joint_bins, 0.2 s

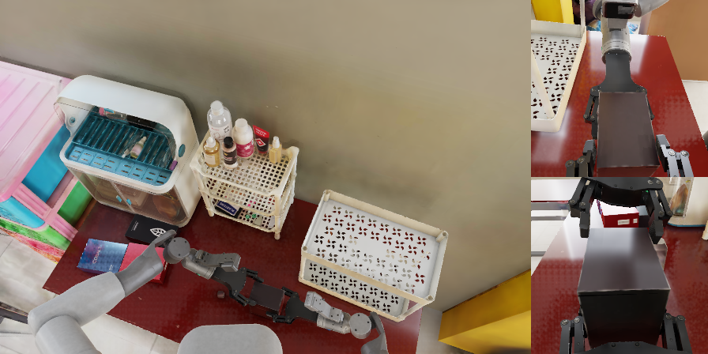R joints -21 30 -12 -96 14 -15 54, 282 -58 104, 31 93 -18, 95 -32 -1, 63. L joints -61 46 91 -90 -52 -1 -58, 302 -7 167, -34 -84 -42, -94 31 15, 63. Camera 34 -49 1290, 50 1 -87, -1 -100 -2

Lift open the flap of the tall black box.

128 128 128 128 128 128 128 76 124 120 128 139 117 143 115 212
